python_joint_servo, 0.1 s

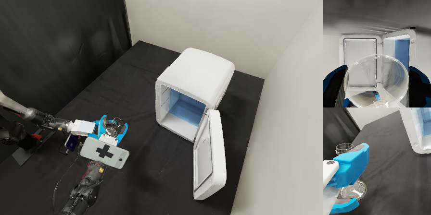R joints 19 71 -32 -1 -25 169, 362 -26 235, 80 57 -21, 42 -77 -47, 84. L joints 38 97 -22 20 -57 -52, 338 -2 128, 61 -76 -24, 78 63 -1, 87. Camera 244 -437 874, 41 41 -82, 70 -71 0
right.servo_j([0.328, 1.245, -0.551, -0.016, -0.442, 2.944])
right.gripper.move(0.084)
left.servo_j([0.670, 1.695, -0.385, 0.343, -0.999, -0.904])
left.gripper.move(0.087)

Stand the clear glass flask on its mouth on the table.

right.servo_j([0.323, 1.246, -0.550, -0.018, -0.423, 2.938])
left.servo_j([0.674, 1.696, -0.387, 0.373, -1.018, -0.903])
left.gripper.move(0.046)
